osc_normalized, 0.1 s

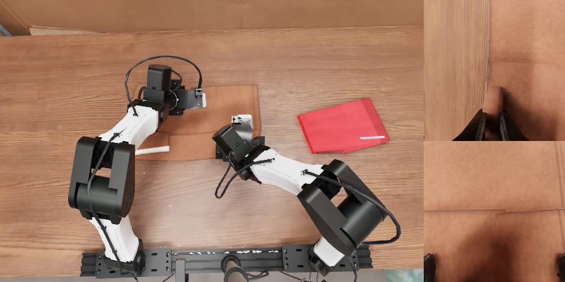R 336 -49 22, 56 -2 -83, -2 -100 1, 90. L 488 121 69, 61 -28 -74, -78 -3 -62, 12. Camera 35 36 906, 33 0 -94, -2 -100 0

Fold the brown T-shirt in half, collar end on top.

[0.000, 0.000, 0.000, 0.000, 0.000, 0.000, -0.99, -0.091, -0.003, 0.000, -0.006, -0.043, -0.011, 1.00]
